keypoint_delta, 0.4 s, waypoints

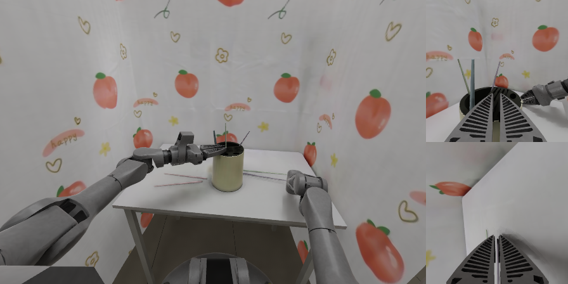R 386 569 681, 22 58 78, -17 81 -56, 7. L 46 384 679, 90 10 43, 43 1 -90, 11. Base. Camera 594, 0 46 89, 100 0 0

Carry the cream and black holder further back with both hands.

R500497500502492506499509494 L500498500498499506501499498 B500500500
